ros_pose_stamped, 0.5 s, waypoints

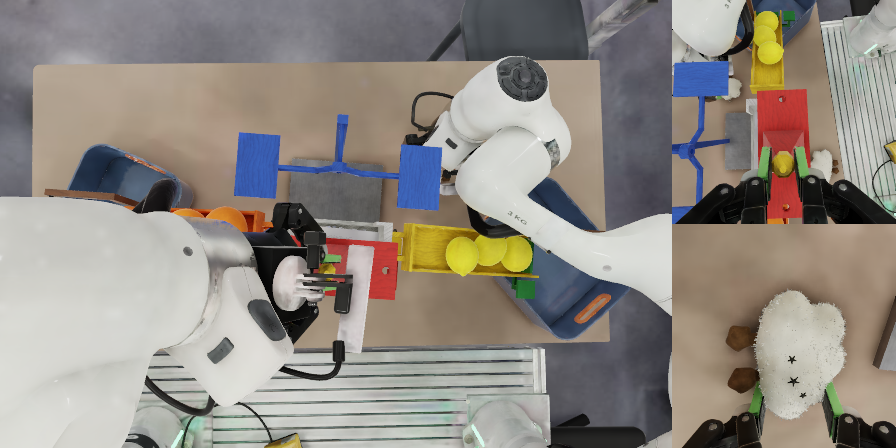R 636 -205 20, -10 17 -98, -10 98 18, 47. L 425 -4 445, -4 -50 -87, -100 8 0, 19. Camera 460 -8 931, 3 -2 -100, -1 -100 2
right_pose: {position: {x: 0.6359, y: -0.2047, z: 0.0205}, orientation: {x: 0.057, y: -0.993, z: -0.089, w: 0.047}}
right_gripper: {position: 0.0465}
left_pose: {position: {x: 0.4251, y: -0.0041, z: 0.4452}, orientation: {x: 0.655, y: -0.710, z: 0.175, w: 0.190}}
left_gripper: {position: 0.0192}

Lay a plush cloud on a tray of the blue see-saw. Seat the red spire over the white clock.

right_pose: {position: {x: 0.6360, y: -0.2049, z: 0.0205}, orientation: {x: 0.056, y: -0.993, z: -0.089, w: 0.047}}
right_gripper: {position: 0.0066}
left_pose: {position: {x: 0.4570, y: -0.0129, z: 0.4322}, orientation: {x: 0.655, y: -0.711, z: 0.175, w: 0.188}}
left_gripper: {position: 0.0003}
